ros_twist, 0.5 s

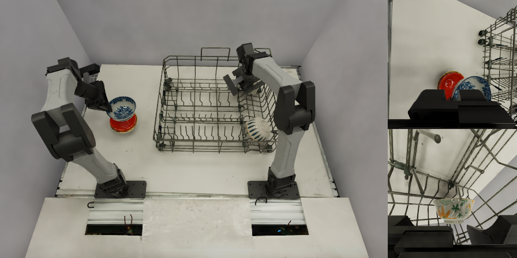R 489 -278 136, 44 -23 -87, 83 47 30, 71. L 293 363 142, 32 -32 -89, 2 -94 35, 3. Camera -193 15 858, 49 0 -87, 0 -100 0

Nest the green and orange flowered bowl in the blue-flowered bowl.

right_twist: {linear: {x: 0.020, y: -0.004, z: -0.036}, angular: {x: 0.00, y: -0.01, z: 0.00}}
right_gripper: {position: 0.072}
left_twist: {linear: {x: -0.001, y: 0.022, z: -0.088}, angular: {x: 0.00, y: -0.01, z: -0.01}}
left_gripper: {position: 0.000}
